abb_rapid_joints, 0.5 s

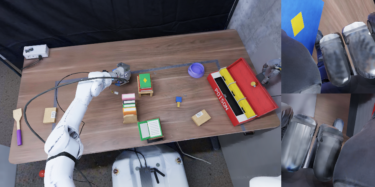R joints -34 -61 3 -62 -43 17 59, 511 -672 154, -29 -3 -96, -78 58 22, 54, tips -57 -134 241, -55 -199 241, -25 -147 137, -3 -149 134, 15 -155 126. L joints 1 26 64 -55 118 -28 22, 743 95 60, 78 24 -57, 29 -96 0, 64, tips -79 131 229, -83 210 228, -35 153 129, -16 156 127, 5 164 120. Camera 117 77 1038, 43 -8 -90, -18 -98 0
T_ROB_R: MoveAbsJ [-33.9,-60.8,2.9,-61.8,-43.4,16.6,59.0], vmax, fine, tool0;
T_ROB_R: g_MoveTo 54.1;
T_ROB_R: Set_thumb [-57.1,-134.1,240.6];
T_ROB_R: Set_index [-55.0,-199.4,241.2];
T_ROB_R: Set_middle [-24.5,-146.6,136.6];
T_ROB_R: Set_ring [-3.3,-148.8,133.8];
T_ROB_R: Set_little [14.9,-154.9,126.1];
T_ROB_L: MoveAbsJ [0.8,25.6,63.6,-55.0,117.8,-28.2,22.4], vmax, fine, tool0;
T_ROB_L: g_MoveTo 63.9;
T_ROB_L: Set_thumb [-79.1,130.6,228.9];
T_ROB_L: Set_index [-83.1,210.3,227.9];
T_ROB_L: Set_middle [-34.6,152.9,128.6];
T_ROB_L: Set_ring [-15.7,155.6,126.9];
T_ROB_L: Set_little [5.1,163.9,119.7];

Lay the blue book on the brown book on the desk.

T_ROB_R: g_MoveTo 55.4;
T_ROB_R: Set_thumb [-56.9,-134.6,240.5];
T_ROB_L: MoveAbsJ [1.0,24.7,64.0,-53.1,118.3,-27.1,23.1], vmax, fine, tool0;
T_ROB_L: g_MoveTo 20.9;
T_ROB_L: Set_index [-82.9,209.8,228.0];
